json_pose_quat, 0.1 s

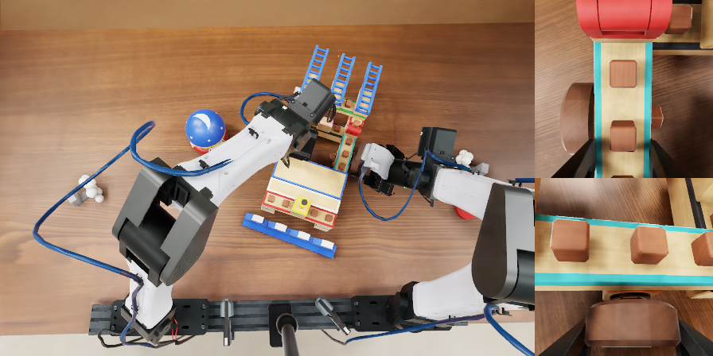R 329 -195 32, 42 61 -67, 90 -37 22, 51. L 370 -32 77, 33 -9 -94, -33 -94 -3, 31. Camera 61 29 780, 30 -1 -95, -2 -100 0
{"right": {"position": [0.329, -0.195, 0.032], "rotation": [0.134, -0.735, -0.544, -0.382], "gripper": 0.051}, "left": {"position": [0.370, -0.032, 0.077], "rotation": [0.015, 0.970, -0.169, 0.172], "gripper": 0.031}}

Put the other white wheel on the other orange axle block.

{"right": {"position": [0.326, -0.194, 0.037], "rotation": [0.153, -0.724, -0.546, -0.393], "gripper": 0.009}, "left": {"position": [0.367, -0.040, 0.076], "rotation": [0.035, 0.969, -0.178, 0.166], "gripper": 0.000}}
